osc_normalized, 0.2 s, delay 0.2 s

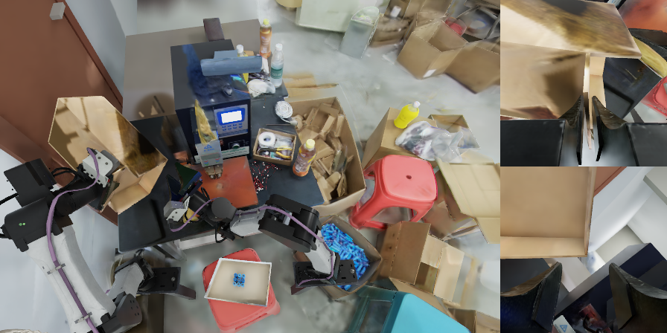R 270 178 262, 53 75 40, 28 -60 75, 56. L 207 311 333, 75 -34 -56, -57 -77 -28, 9. Camera -116 -46 951, 50 -1 -87, -4 -100 -1

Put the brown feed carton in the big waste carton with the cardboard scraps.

[0.001, 0.004, -0.001, -0.006, -0.001, -0.003, -0.27, 0.002, 0.001, 0.000, 0.000, 0.000, 0.000, 1.00]
